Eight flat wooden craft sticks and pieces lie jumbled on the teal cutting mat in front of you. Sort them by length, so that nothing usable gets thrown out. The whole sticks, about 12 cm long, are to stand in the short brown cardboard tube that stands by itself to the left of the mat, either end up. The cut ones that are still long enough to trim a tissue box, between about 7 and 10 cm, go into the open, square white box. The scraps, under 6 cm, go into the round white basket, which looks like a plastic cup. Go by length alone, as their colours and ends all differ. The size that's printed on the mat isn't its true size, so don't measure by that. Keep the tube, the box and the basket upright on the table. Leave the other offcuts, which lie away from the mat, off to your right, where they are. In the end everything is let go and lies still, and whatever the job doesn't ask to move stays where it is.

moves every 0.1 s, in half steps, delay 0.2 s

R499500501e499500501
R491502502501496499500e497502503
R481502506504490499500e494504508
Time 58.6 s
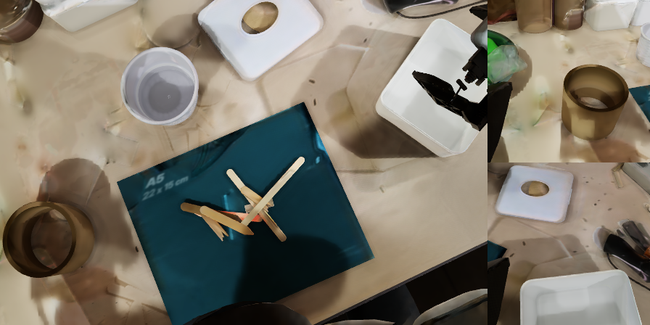C582 R539666303441559555569501572082e570662246 L419669227491525597599497510082e462678177

R470504512507484499500e490506512
R460504515509480498500e487508518
R448506518512476495500e482508522
R437506517513472493500e478510526
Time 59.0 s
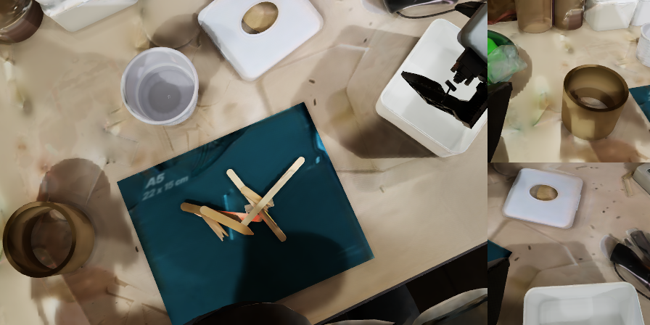C582 R534667304437558551562499578082e569663248 L419669227491525597599497510082e462678177

R426508514516466494500e475510529
R415506511520462492500e470510533
R403504508523456492500e466508534
R392502501526452490500e462506538
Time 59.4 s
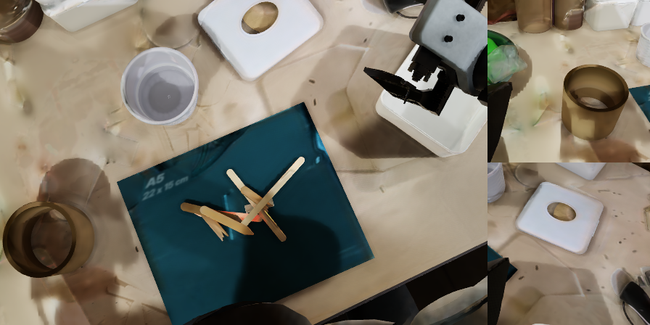C582 R522668306429555543546490588082e564665253 L419669227491525597599497510082e462678177

R383502491530446488500e459502541
R376500481533442489500e456500541
R370500468536438489500e453496541
R367498454540434487500e450494540
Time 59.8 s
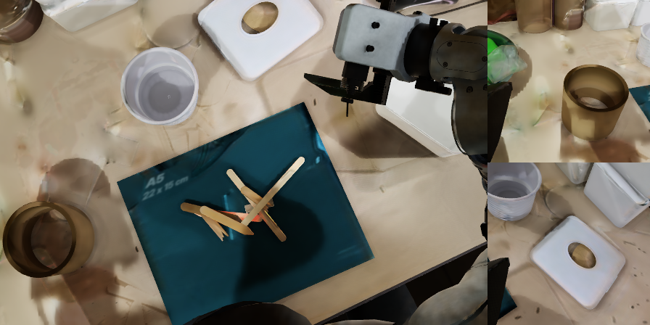C582 R502668305420553528515473595082e557665260 L419669227491525597599497510082e462678177

R368500440543430488500e447490540
R373504424547426486500e446486539
R382508413549424488500e446482536
R392514401550422486500e443478533
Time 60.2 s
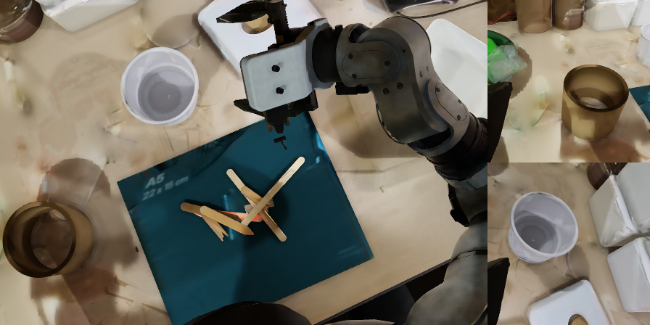C582 R479667296416555507475451583082e548664267 L419669227491525597599497510082e462678177

R405522392552420485500e442474532
R424532388553418484500e444472527
R444540389553418484500e447468525
R460548392552418482500e447466522
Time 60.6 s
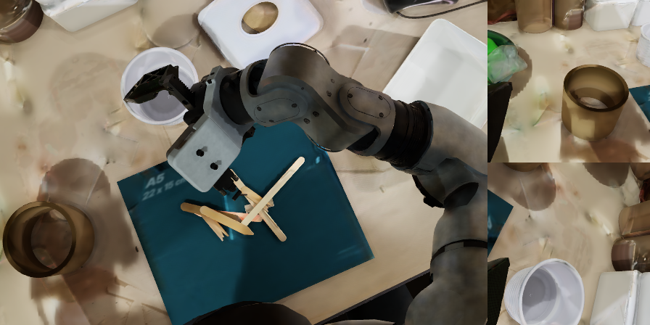C582 R462671278424563485438435544082e539660273 L419669227491525597599497510082e462678177

R480558399552418479500e448464518
R499564411550420478500e451464515
R517568430549424476500e456462511
R530568445545428475500e459462508
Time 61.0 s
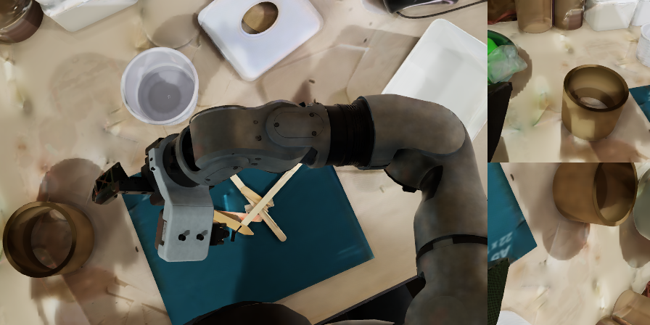C582 R457681261444578474421439488082e530654276 L419669227491525597599497510082e462678177

R540568463544430473500e460462507
R549564479541436473500e463464504
R554556496538442473500e466464501
R553548508535448473500e470466500
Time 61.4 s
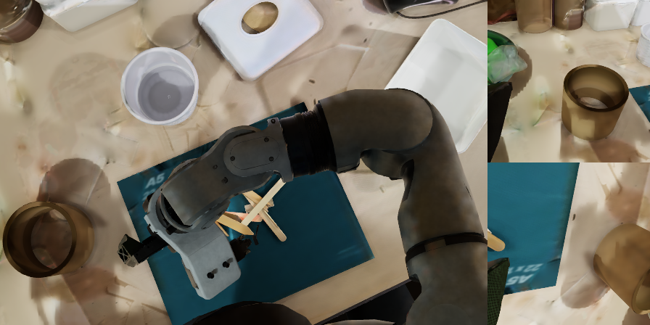C582 R464693253469592478429462441082e523647277 L419669227491525597599497510082e462678177

R552540518532454473500e472468499
R547532525528460474500e475472496
R540522528524468478500e479476498
R532514525519474482500e483480497
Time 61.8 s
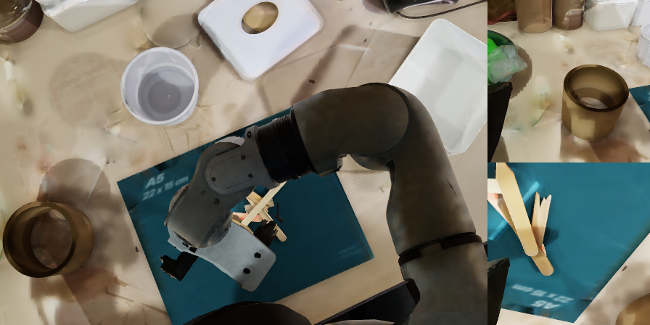C582 R474701255490599490445486418082e518642278 L419669227491525597599497510082e462678177

R522508521516480488500e487484498
R511502515510488493500e490488498
R501496510507494499500e494492500
R494494505
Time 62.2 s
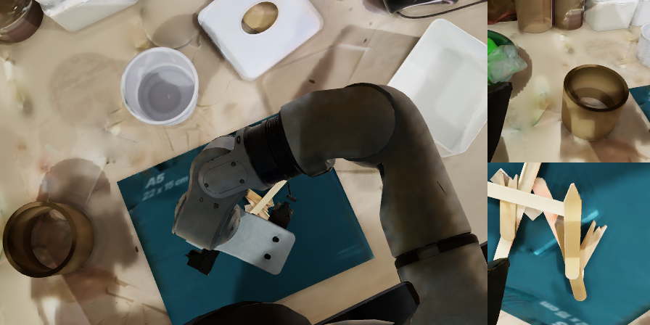C582 R480704259501600498455499411082e516640277 L419669227491525597599497510082e462678177

R491492505
R490492504
R490492504
R490492504
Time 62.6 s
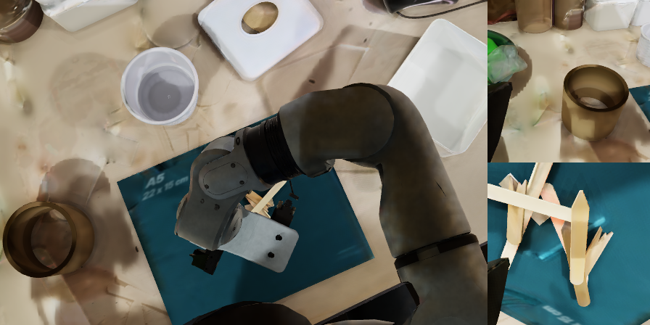C582 R480704259501600499455499411082e516640277 L419669227491525597599497510082e462678177

R491494502
R493496501
R496496501
hold
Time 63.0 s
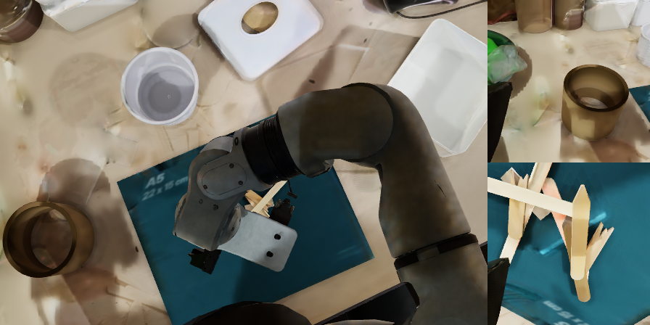C582 R480703259500600500456500410082e516639277 L419669227491525597599497510082e462678177

hold
hold
hold
R506508497500500500460
R509518495499500499460
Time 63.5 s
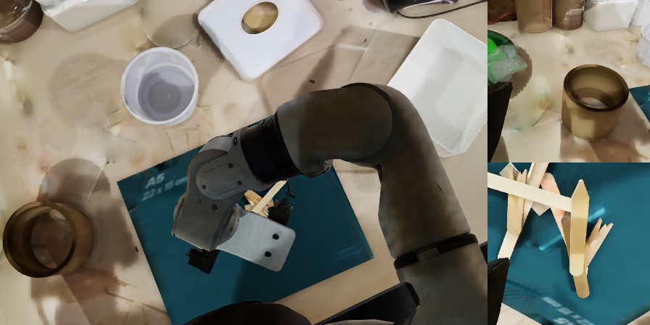C582 R479703259500600500456500410082e516640277 L419669227491525597599497510082e462678177

R514524492499500499460
R516526494499500499479
R513530493499500499492
R509534498
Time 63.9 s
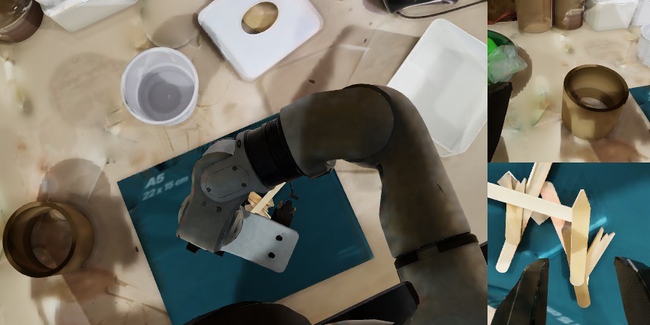C582 R481706258500600500456500410029e516641277 L419669227491525597599497510082e462678177

R506532500
R503526500
R504516499501498499472
R506510497501498499471
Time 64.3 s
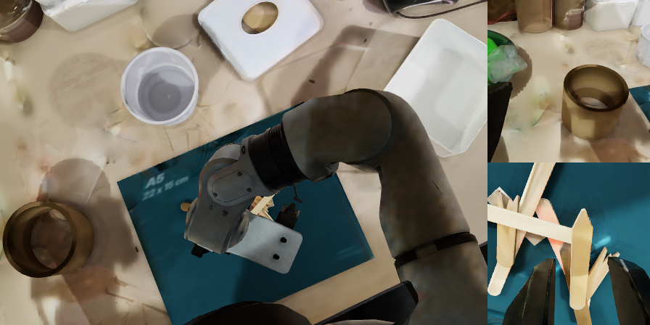C582 R481711258500600500456500410028e517644277 L419669227491525597599497510082e462678177

R506506497499500499486
R507506496499500499491
R506506497499500499491
R506504497499500499491
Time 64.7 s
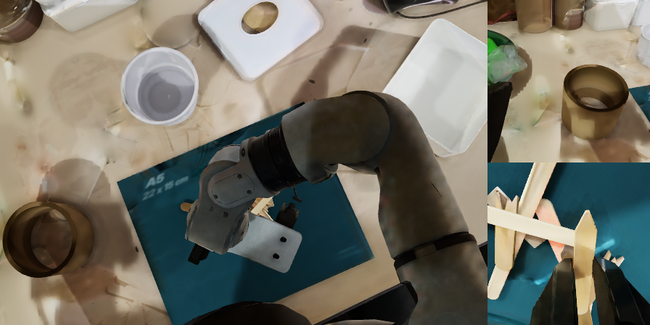C582 R481711258500600500456500410009e517644277 L419669227491525597599497510082e462678177

R506482497
R504460499
R502434496
R499420493
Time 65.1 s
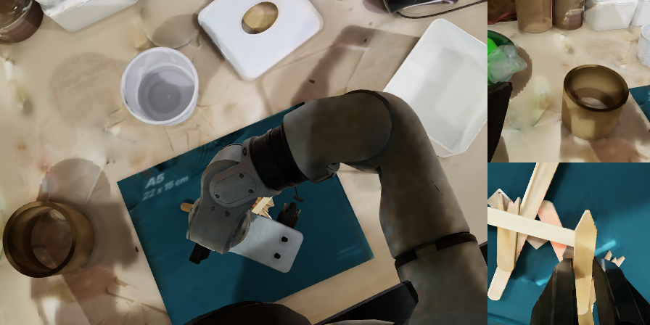C582 R482708259500600501456501410009e517642277 L419669227491525597599497510082e462678177

R498446491
R499474490
R499492493
R497494497
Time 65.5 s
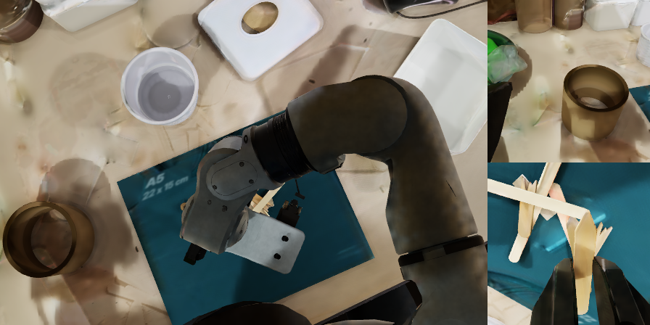C582 R482700258500600500456500410009e518637278 L419669227491525597599497510082e462678177

R497496497
R496496498
R497496500
hold
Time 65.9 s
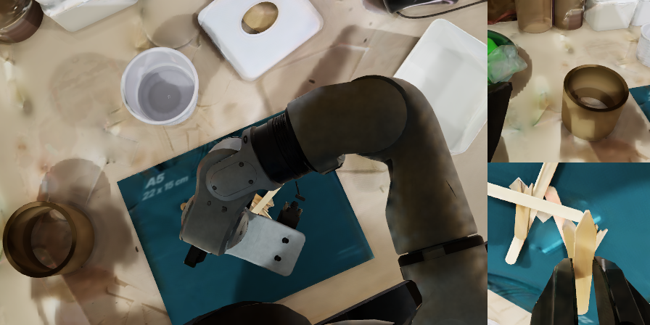C582 R482699258500600500456500410009e518637278 L419669227491525597599497510082e462678177

hold
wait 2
R515498522503510497491
R532496544505522493491
R546496558506530492491
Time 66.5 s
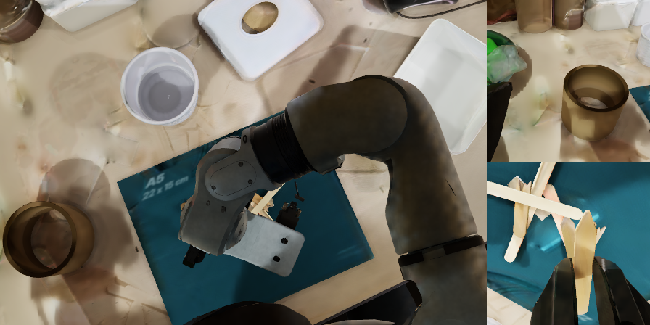C582 R482699259500600500455500411009e520636279 L419669227491525597599497510082e462678177

R551498559506532489491
R542500543505524490491
R545500543502526490491
R550500549503530492491
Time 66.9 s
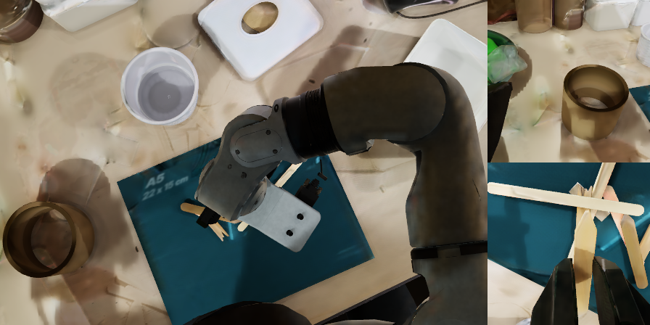C582 R489697270505600504439506421009e527634280 L419669227491525597599497510082e462678177

R544500541503526492491
R545498537502526493491
R552496545503532492491
R545496537502526493491
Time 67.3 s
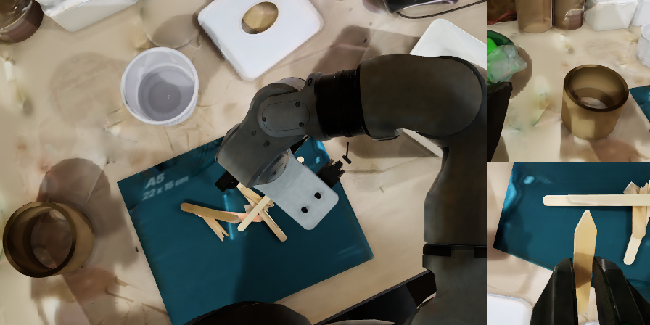C582 R496696277509599505427510432009e533632281 L419669227491525597599497510082e462678177

R547496533500526494491
R557494538502532496491
R544496527502526496491
R544496524500526497491
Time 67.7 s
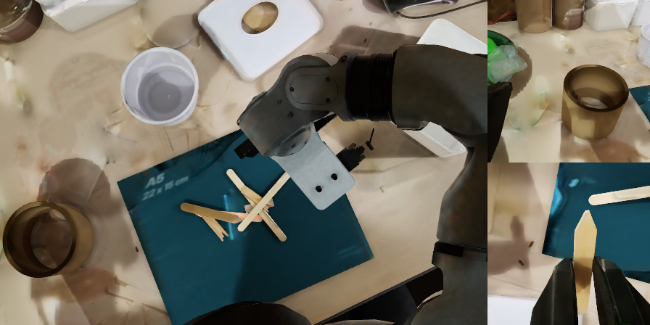C582 R506694286513599506415514449009e540630280 L419669227491525597599497510082e462678177

R554494529501532499491
R568490535501542499491
R567490528500542500491
R567490525501544501491
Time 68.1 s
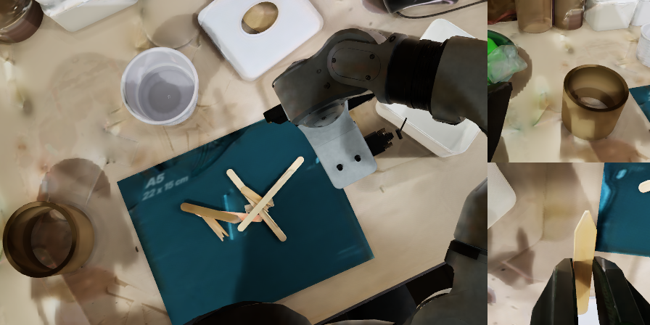C582 R514692291514599505408515465009e547628278 L419669227491525597599497510082e462678177

R567490522500544503491
R564492517500542506491
R563492515500542506491
R562494511500542506491
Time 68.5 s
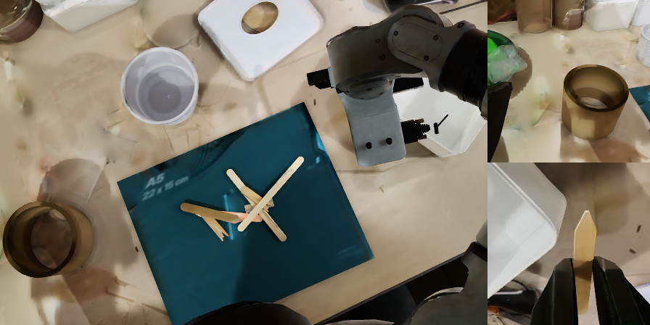C582 R526689296512599503401513491009e555626274 L419669227491525597599497510082e462678177

R561496507500542508491
R561498504500542508491
R558500501498542510491
R557514499500542511491
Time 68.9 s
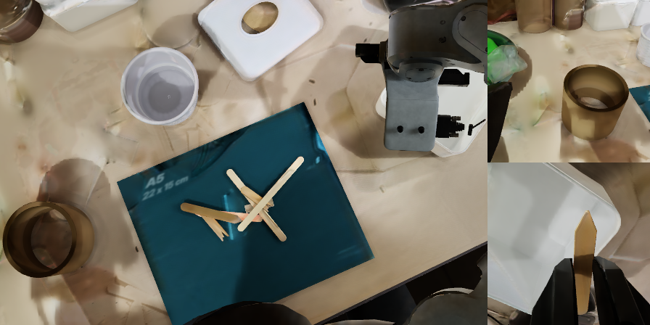C582 R538687298507600501402507519009e562624268 L419669227491525597599497510082e462678177

R558528498500542511491
R544556497498530507491
R528574498498520504491
R521584499500512500491
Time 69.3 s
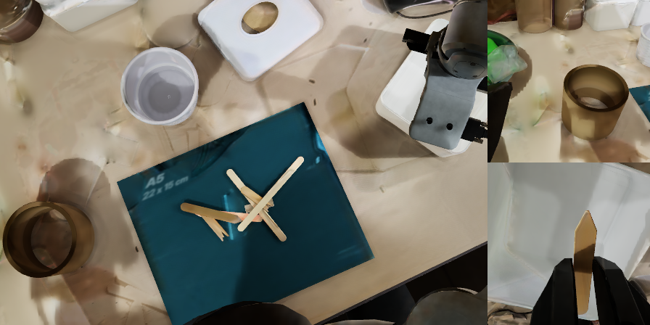C582 R545691298501600500408501539009e565624265 L419669227491525597599497510082e462678177

R520580501503508497491
R518576502
R517554501
R515536502
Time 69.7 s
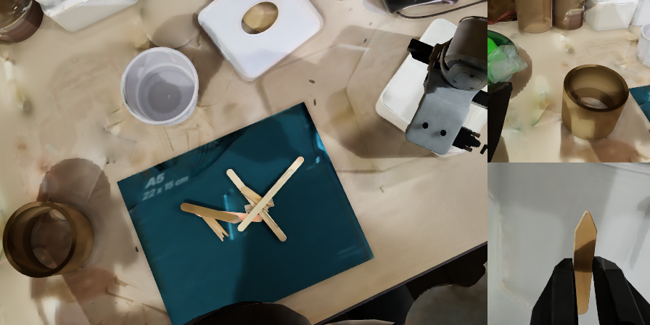C582 R545705298498600500410499544009e564628268 L419669227491525597599497510082e462678177

R517516498499500496514
R516508496499500496506
R516486494
R514470495
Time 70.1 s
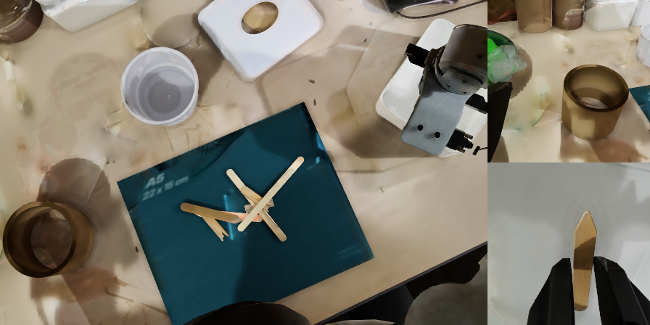C582 R545708299498600501410498544017e563630269 L419669227491525597599497510082e462678177

R512446492497500497506
R506432492496500498506
R506424492
R505424490
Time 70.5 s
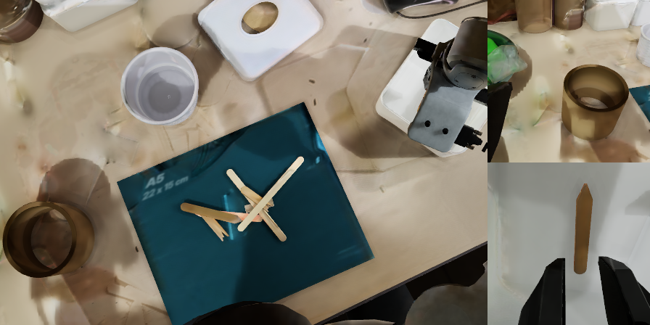C582 R547697299499600502410499544020e565626266 L419669227491525597599497510082e462678177

R505454490
R503484492
R505502493
R504504496
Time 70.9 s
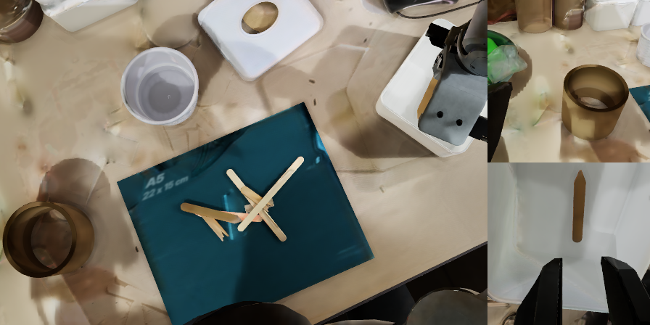C582 R547689298499600501410499543021e567623263 L419669227491525597599497510082e462678177

R504504496
R504504496
R504504496
R504502499
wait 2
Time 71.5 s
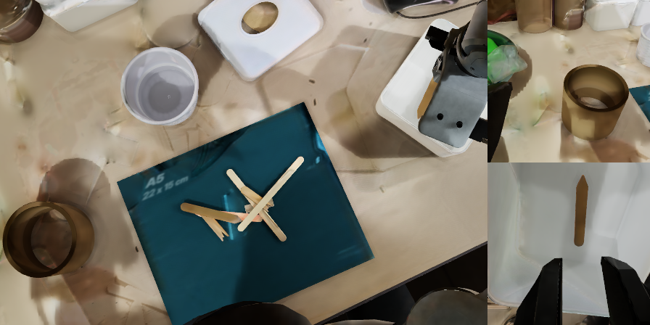C582 R547690298500600500410500543021e567623263 L419669227491525597599497510082e462678177

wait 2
R497502500e500500500
R483502502501502504500e497502503
R462506506502502509500e493504510
R436508507502504514500e488506517
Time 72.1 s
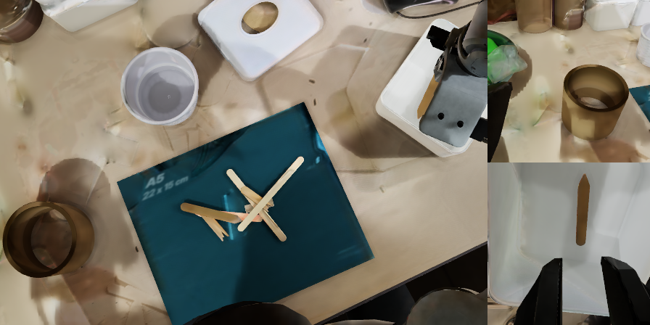C582 R547690298500600500410500544021e566623264 L419669227491525597599497510082e462678177

R419508510502506520500e482508522
R406508508500508524500e478508526
R395508504499510525500e473508527
R390508496498512524500e468510530
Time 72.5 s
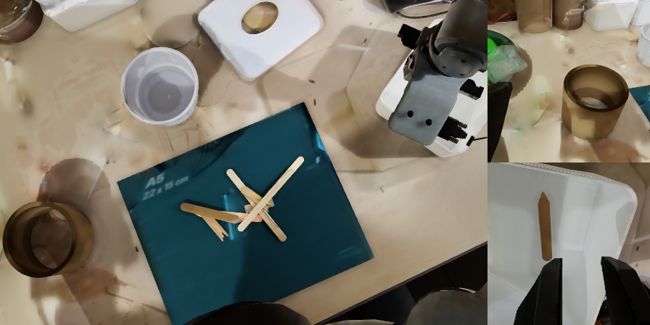C582 R534691299490599501412490547021e564624267 L419669227491525597599497510082e462678177

R386510488496516522500e465510530
R388510481495516521500e461510531
R395510475494518517500e456508529
R405510468491518511500e452508528
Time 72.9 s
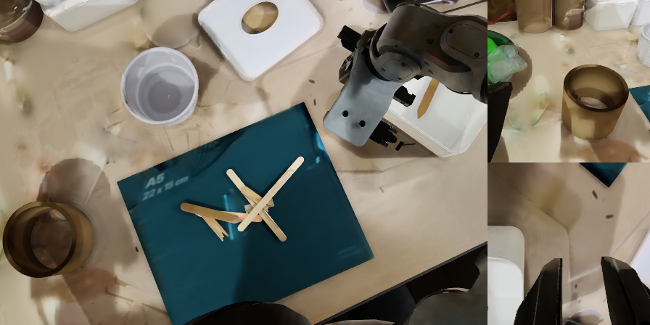C582 R514694297476597499418480554021e557626272 L419669227491525597599497510082e462678177

R417514460491518505500e449506525
R430516453492516500500e448506523
R447518448493514493500e447504519
R462518448495512488500e447502516
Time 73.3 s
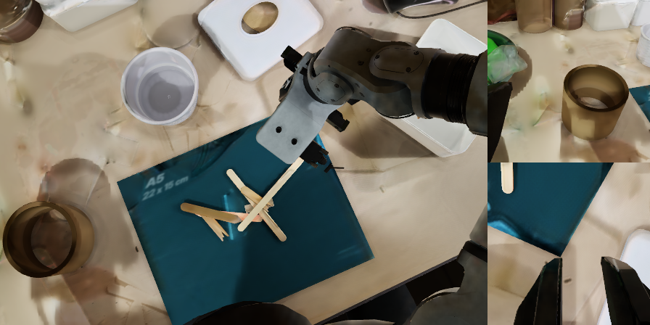C582 R497697289472596496425481564021e547628278 L419669227491525597599497510082e462678177

R478518450498510483500e447500513
R493518452499506479500e449500509
R505518455502504476500e452500507
R513514461505502476500e455500504
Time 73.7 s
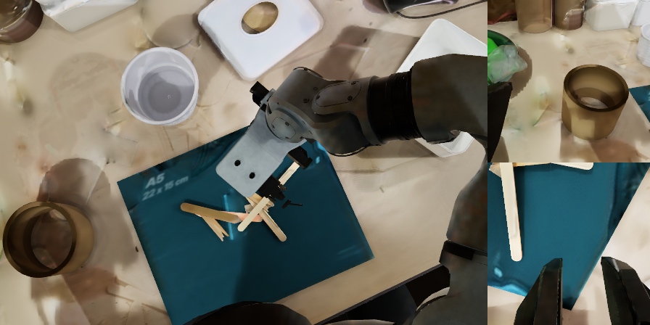C582 R493700281480598494427489568021e539629280 L419669227491525597599497510082e462678177

R518512467508498476500e457498501
R522508477511498479500e465496500
R522504482511496482500e469496499
R519502488509496486500e479496498
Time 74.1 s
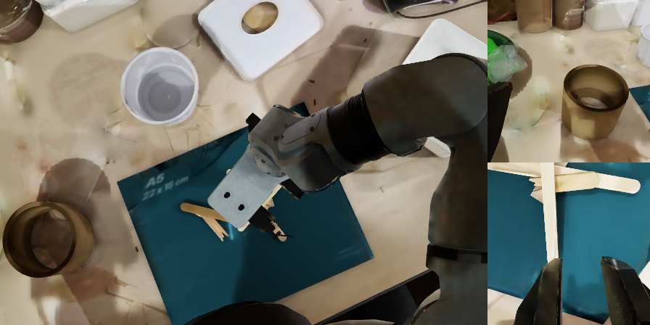C582 R495703274494600496427498568021e532629280 L419669227491525597599497510082e462678177

R512498495506496492500e486498499
R504498499504496496500e492498500
hold
R497496503
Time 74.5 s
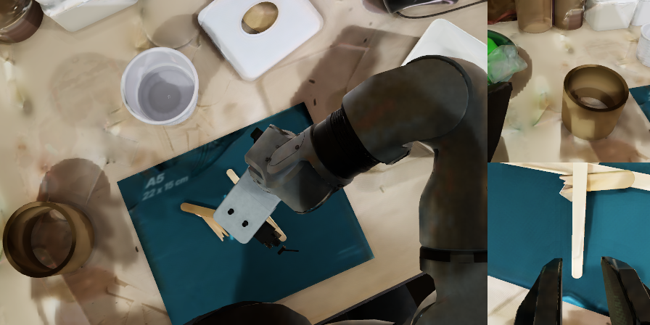C582 R498704272500600499426501568021e529629280 L419669227491525597599497510082e462678177

R497496503
R497496503
hold
hold
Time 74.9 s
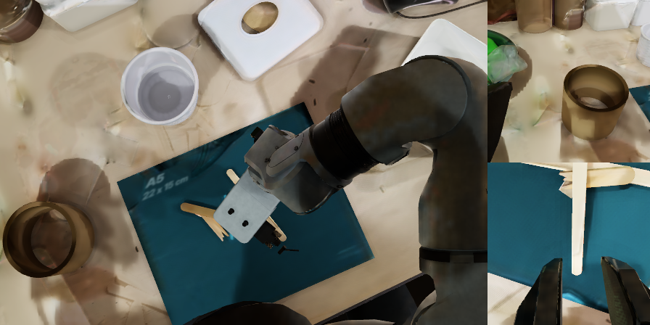C582 R498703272500600499426501567021e529629280 L419669227491525597599497510082e462678177

hold
hold
R499506501500500500507
R497512500500500500507
R497516500
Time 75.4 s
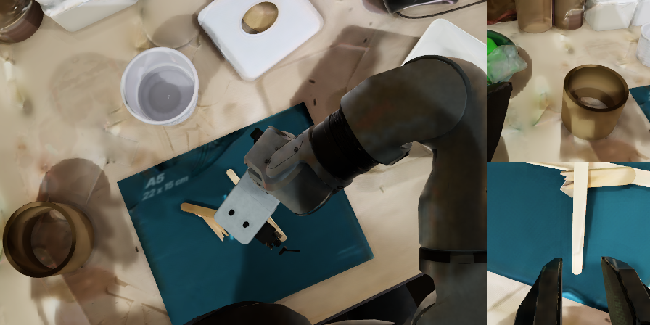C582 R498703272501600500425501566023e529629280 L419669227491525597599497510082e462678177

R499516501
R501516501
R501516501
R500518500
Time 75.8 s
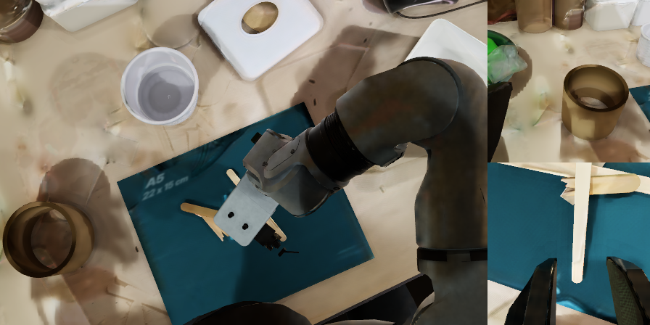C582 R498706272501600500425501566027e528631280 L419669227491525597599497510082e462678177

R500516500
R501516501
R500516503
R500516500
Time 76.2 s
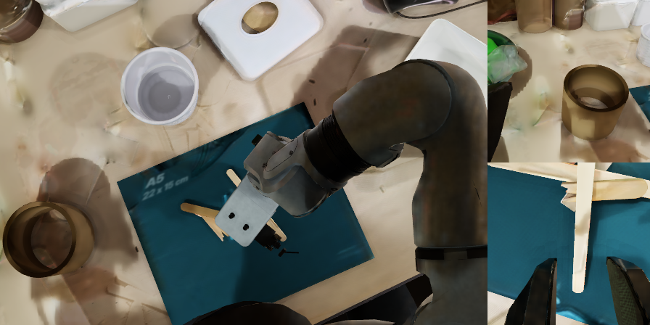C582 R498708272501600500425501566027e527633280 L419669227491525597599497510082e462678177

R501514501
R501514501
R501516501
R500514500
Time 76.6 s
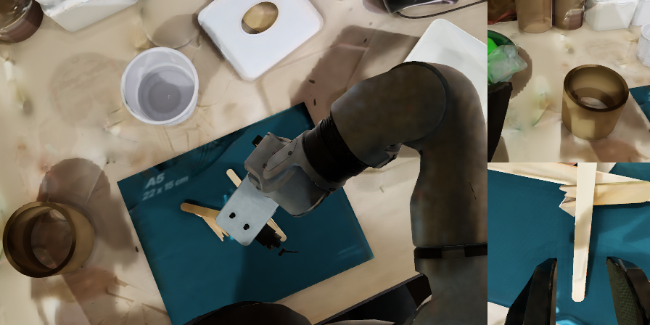C582 R498711272501600500425501566027e527634280 L419669227491525597599497510082e462678177

R500514500
R500514500
R501514501
R500500500
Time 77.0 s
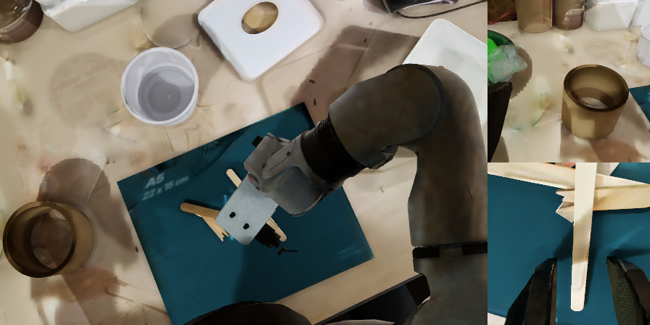C582 R497713272501600500425501566027e526636280 L419669227491525597599497510082e462678177

hold
R501500499
hold
hold
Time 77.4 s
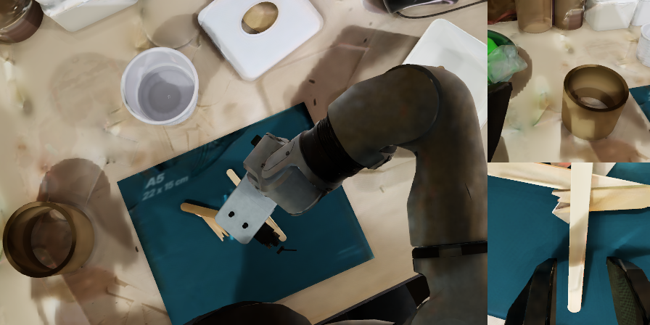C582 R497713272500600500425500566027e526636280 L419669227491525597599497510082e462678177

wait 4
R503502497
R507506496
R506506497499502499473
R506504497499502499473
R504506499500500497486
R503504497499500499494
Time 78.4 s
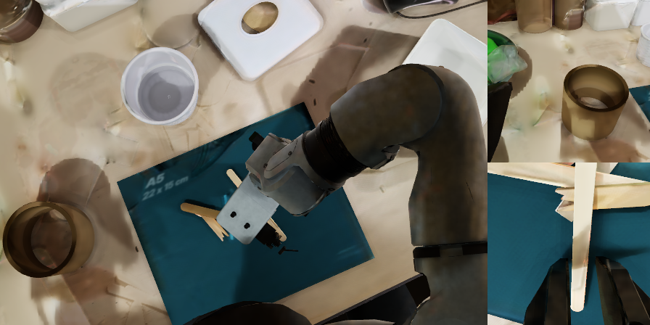C582 R498713272500600500425500567007e527636280 L419669227491525597599497510082e462678177

R504504499499500499494
R503504497499500499494
R503482497
R503460497
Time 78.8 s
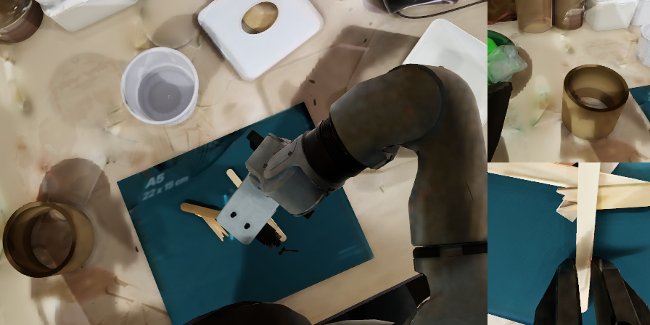C582 R498713272500600500425500567007e527635280 L419669227491525597599497510082e462678177

R502436496
R497424494
R499450493
R499478493
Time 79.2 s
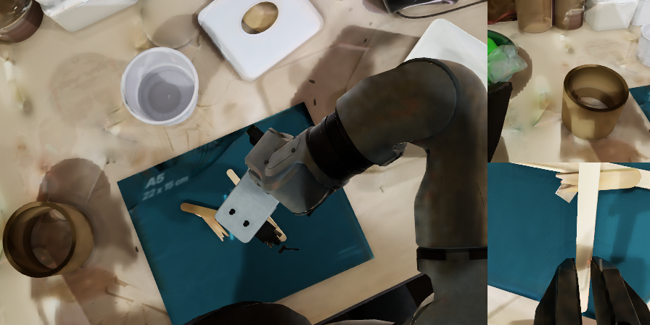C582 R498703273500600501426500567007e528630280 L419669227491525597599497510082e462678177

R499496496
hold
hold
hold
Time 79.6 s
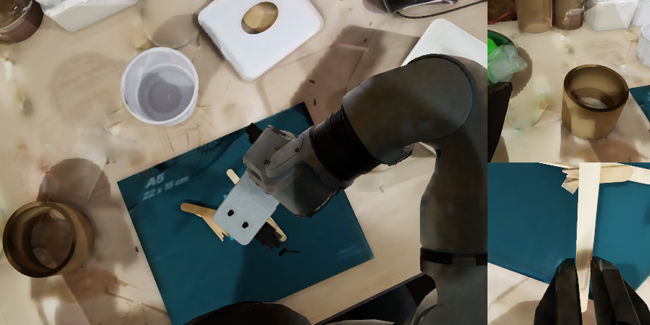C582 R498701272501600500426501567007e529627280 L419669227491525597599497510082e462678177

R481496512510494505494
R465492524517486509494
R446490536526478514494
R436488546532474517494
R434488547533472515494
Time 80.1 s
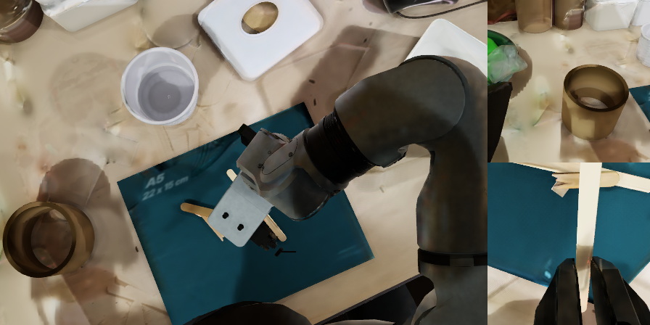C582 R493700274497600507421494561007e526626280 L419669227491525597599497510082e462678177

R434486547533472515494
R433484543533470515494
R432482541533470515494
R432480536533468515494
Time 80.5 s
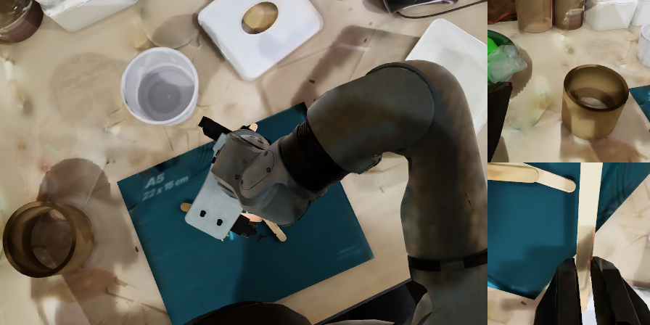C582 R482698281485596523413476544007e520625278 L419669227491525597599497510082e462678177

R431478531532468517494
R432474527533468515494
R431472523533468515494
R430470518533466515494
